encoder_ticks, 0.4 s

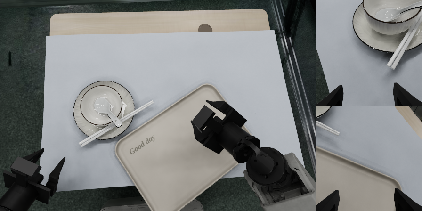R joints 4 -35 21 121 8 -50 27, 502 -133 137, 63 35 -69, 71 -62 33, 61. L joints -30 26 3 -125 6 39 21, 416 251 100, 72 -31 -62, -45 -89 -9, 55. Camera 411 21 671, 22 -8 -97, -6 -100 7
2095,1650,2284,3428,2133,1482,2358,61,1704,2338,2088,620,2115,2487,2285,55

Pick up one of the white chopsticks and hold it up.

1884,1589,2456,3358,2215,1453,2548,53,1743,2430,2059,648,2113,2518,2364,45
